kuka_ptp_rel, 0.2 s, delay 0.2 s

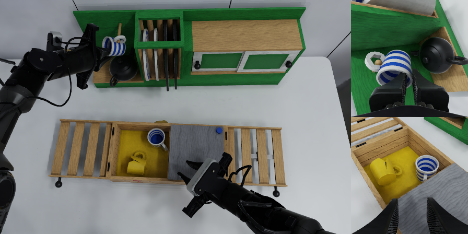R joints 48 88 -25 2 -26 -6, 243 -32 131, 54 64 -55, 76 -65 0, 28. L joints -6 121 -96 -49 35 -28, 549 162 183, 58 -48 -66, -56 36 -75, 7. Camera 137 -3 799, 35 -1 -94, -5 -100 0

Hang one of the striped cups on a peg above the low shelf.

L: PTP_REL {A1 -0.05, A2 -0.14, A3 0.64, A4 -0.46, A5 -0.82, A6 0.42}
L: GRIP(22.2)
